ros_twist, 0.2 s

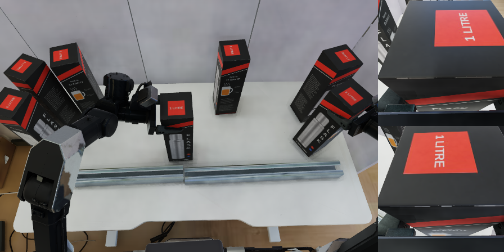R 418 -459 266, 84 47 -28, 49 -87 1, 84. L 405 20 265, 3 -96 -26, -100 -3 -1, 84. Camera 21 -11 891, 49 0 -87, -3 -100 -1

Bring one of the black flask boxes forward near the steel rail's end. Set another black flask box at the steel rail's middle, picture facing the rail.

right_twist: {linear: {x: 0.001, y: 0.002, z: -0.027}, angular: {x: 0.01, y: 0.00, z: 0.02}}
right_gripper: {position: 0.078}
left_twist: {linear: {x: 0.000, y: 0.001, z: -0.031}, angular: {x: 0.00, y: 0.00, z: 0.00}}
left_gripper: {position: 0.077}
